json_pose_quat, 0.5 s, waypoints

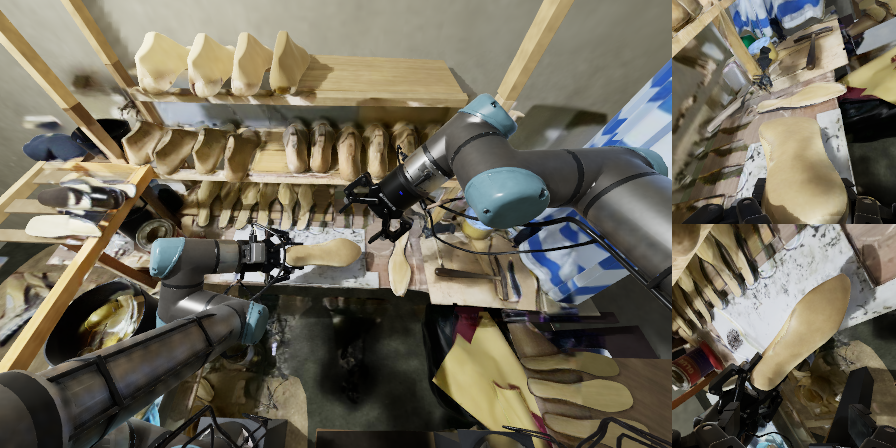R 446 25 295, -10 60 -79, -54 -70 -46, 88. L 444 170 148, 33 -73 -60, -91 -7 -41, 59. Camera 138 48 752, 56 4 -82, 4 -100 -2
{"right": {"position": [0.446, 0.025, 0.295], "rotation": [0.292, -0.912, 0.252, 0.138], "gripper": 0.088}, "left": {"position": [0.444, 0.170, 0.148], "rotation": [0.134, 0.594, -0.669, 0.427], "gripper": 0.059}}

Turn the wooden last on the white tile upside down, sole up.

{"right": {"rotation": [0.292, -0.912, 0.252, 0.137], "gripper": 0.087}, "left": {"position": [0.450, 0.193, 0.096], "rotation": [0.274, 0.696, -0.554, 0.365], "gripper": 0.018}}
